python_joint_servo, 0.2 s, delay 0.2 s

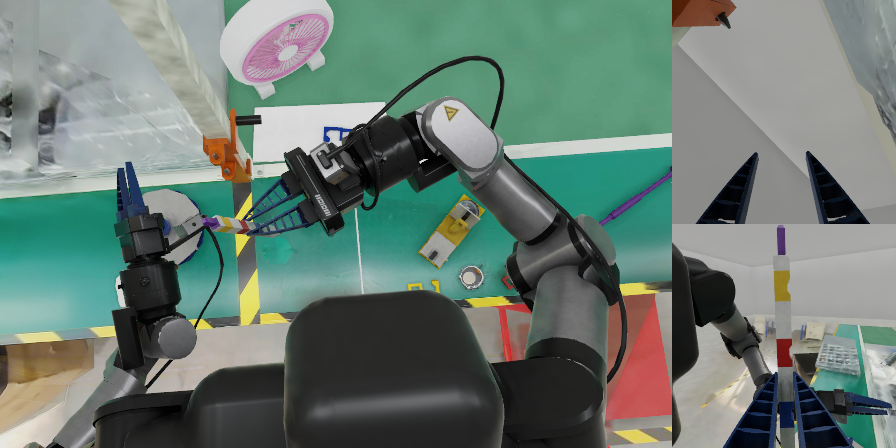R joints -46 -34 31 -97 46 -69 18, 260 101 423, -43 90 5, 90 43 0, 14. L joints 14 46 -31 -111 81 -52 -97, 395 328 248, 98 10 16, 8 55 -83, 47. Camera 129 3 1147, 17 -1 -99, -8 -100 0
right.servo_j([-0.810, -0.589, 0.535, -1.686, 0.801, -1.200, 0.315])
right.gripper.move(0.014)
left.servo_j([0.243, 0.797, -0.549, -1.931, 1.418, -0.914, -1.694])
left.gripper.move(0.047)

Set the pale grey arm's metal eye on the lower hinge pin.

right.gripper.move(0.000)
left.servo_j([0.206, 0.867, -0.585, -1.910, 1.107, -0.991, -1.759])
left.gripper.move(0.048)
